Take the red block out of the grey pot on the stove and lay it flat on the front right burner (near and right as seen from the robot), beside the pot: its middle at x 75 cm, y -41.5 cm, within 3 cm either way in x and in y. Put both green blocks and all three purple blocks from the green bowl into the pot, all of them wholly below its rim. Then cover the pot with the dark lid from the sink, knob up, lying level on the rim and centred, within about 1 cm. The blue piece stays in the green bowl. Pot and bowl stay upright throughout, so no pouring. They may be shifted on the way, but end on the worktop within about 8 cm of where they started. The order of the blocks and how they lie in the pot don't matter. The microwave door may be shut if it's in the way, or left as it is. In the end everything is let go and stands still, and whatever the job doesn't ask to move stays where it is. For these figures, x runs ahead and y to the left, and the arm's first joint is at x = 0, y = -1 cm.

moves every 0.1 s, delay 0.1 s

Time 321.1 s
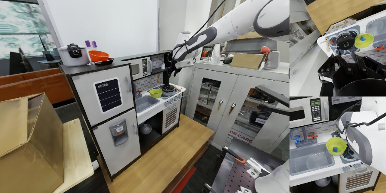C528 R558575472491593535405502470048e608491341

R499502490497498502500
R499499493498498501500
R499497495
R500497497
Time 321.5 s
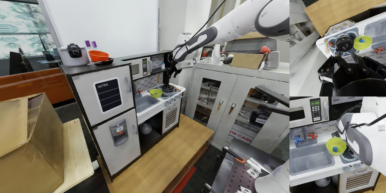C528 R558576470490594533405500469048e609491341

R499498498
hold
hold
hold
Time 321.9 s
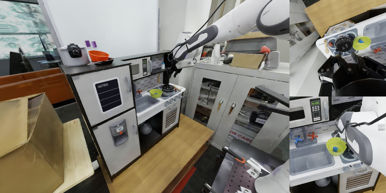C528 R558575469489594532405500468048e609490340

hold
hold
hold
hold
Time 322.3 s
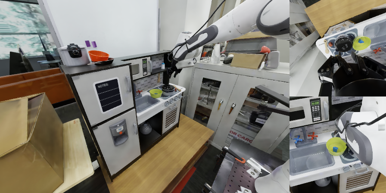C528 R558575469489594532405500468048e609490340

hold
hold
hold
hold
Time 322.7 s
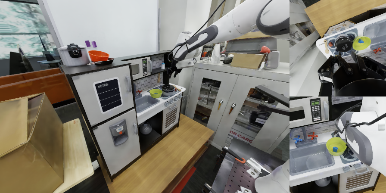C528 R558575469489594532405500468048e609490340

hold
hold
hold
hold
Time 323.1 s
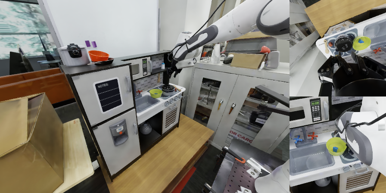C528 R558575469489594532405500468048e609490340

done
